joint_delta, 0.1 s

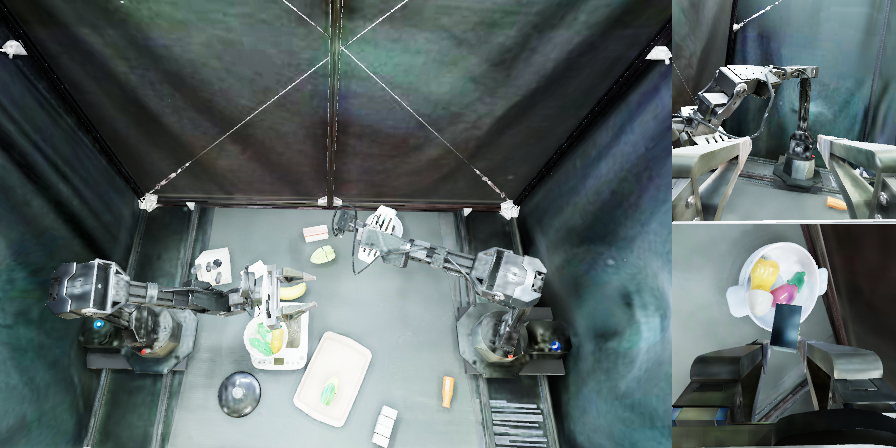R joints -25 14 4 -31 78 11, 262 -157 155, 44 -27 -86, 77 -38 52, 22. L joints 9 -5 56 3 -65 -10, 58 39 281, 10 -96 25, -99 -7 14, 60. Camera -218 4 1217, 43 -2 -90, 1 -100 3

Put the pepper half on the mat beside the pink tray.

R539442567522492560494
